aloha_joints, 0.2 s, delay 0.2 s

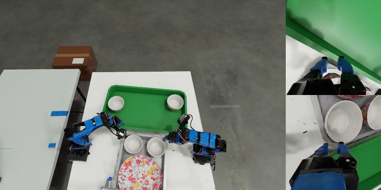R joints 15 -42 43 69 -1, 38 -145 109, 7 35 -93, 26 90 36, 26. L joints -31 -12 22 61 8, 115 123 97, 17 -30 -94, 55 -77 34, 25. Camera -199 -33 934, 53 4 -85, 5 -100 -1
[-0.545, -0.204, 0.387, 1.057, 0.135, 0.21, 0.260, -0.739, 0.754, 1.200, -0.014, 0.22]

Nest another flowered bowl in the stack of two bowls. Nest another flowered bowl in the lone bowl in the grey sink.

[-0.800, -0.091, 0.277, 1.088, 0.095, 0.22, 0.500, -0.683, 0.690, 1.230, -0.007, 0.22]
